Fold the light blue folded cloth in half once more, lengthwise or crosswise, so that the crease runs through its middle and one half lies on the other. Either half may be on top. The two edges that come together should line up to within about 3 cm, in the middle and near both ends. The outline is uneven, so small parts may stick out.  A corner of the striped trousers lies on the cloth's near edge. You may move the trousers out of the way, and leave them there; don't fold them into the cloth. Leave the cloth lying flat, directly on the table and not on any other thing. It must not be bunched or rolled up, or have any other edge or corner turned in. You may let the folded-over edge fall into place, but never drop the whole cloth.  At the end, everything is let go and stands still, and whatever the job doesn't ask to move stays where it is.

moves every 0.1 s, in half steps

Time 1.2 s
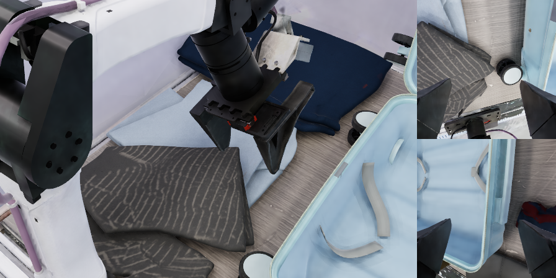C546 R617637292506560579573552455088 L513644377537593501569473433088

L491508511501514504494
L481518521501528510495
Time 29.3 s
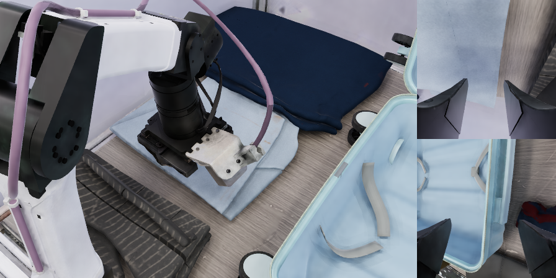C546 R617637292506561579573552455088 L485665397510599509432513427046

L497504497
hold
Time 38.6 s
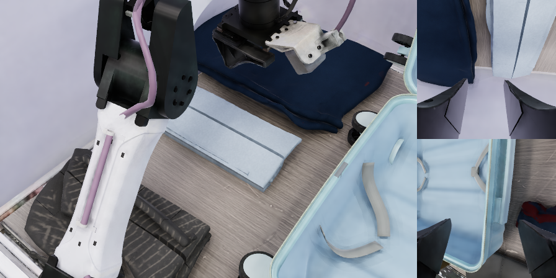C546 R617637292506561579573552455088 L512641426508599508433512427046

hold
hold
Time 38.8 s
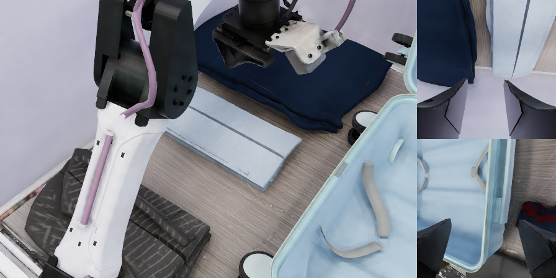C546 R617637292506561579573552455088 L512641426508599508433512427046

hold
hold
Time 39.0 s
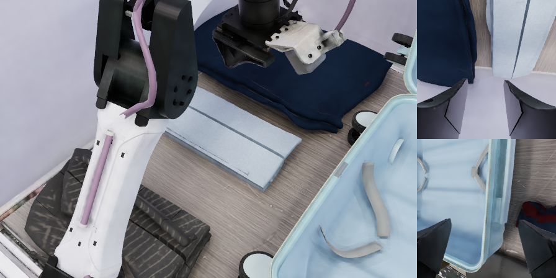C546 R617637292506561579573552455088 L512641426508599508433512427046

hold
hold
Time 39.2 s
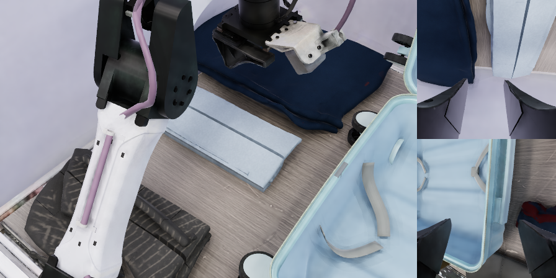C546 R617637292506561579573552455088 L512641426508599508433512427046

hold
hold
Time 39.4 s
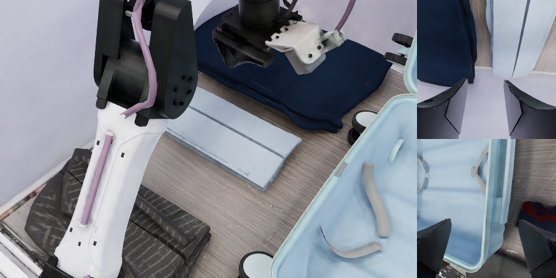C546 R617637292506561579573552455088 L512641426508599508433512427046

hold
hold
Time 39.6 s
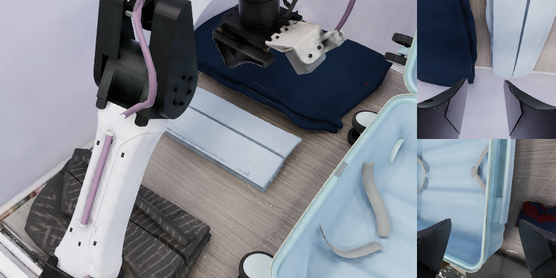C546 R617637292506561579573552455088 L512641426508599508433512427046

done
